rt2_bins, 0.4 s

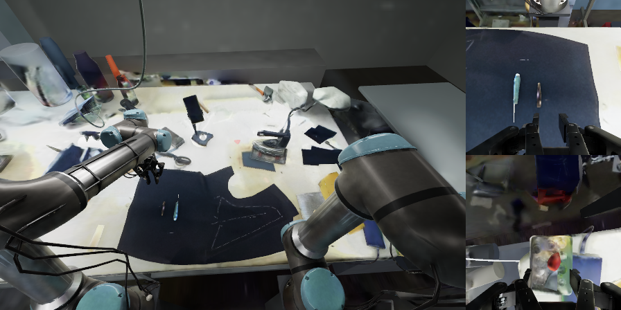R 166 -735 69, 0 0 -100, 16 99 0, 58. L 463 287 144, -38 0 -93, 0 100 0, 32. Camera -51 -59 907, 65 -3 -76, -6 -100 -1

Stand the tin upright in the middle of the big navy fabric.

0 157 217 127 128 128 128 201 128 128 128 128 128 128 163
